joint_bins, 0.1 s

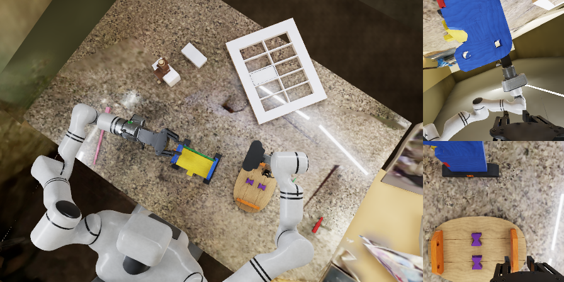R joints 71 75 -122 -52 -97 -95 114, 422 -223 77, 0 0 -100, 100 9 0, 34. L joints -14 -94 88 77 42 83 109, 316 70 252, 14 -98 14, 93 18 33, 30. Camera 292 -54 1163, 10 5 -99, 48 -88 1

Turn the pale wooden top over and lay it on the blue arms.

128 129 127 130 127 129 127 96 128 128 128 128 128 128 128 127
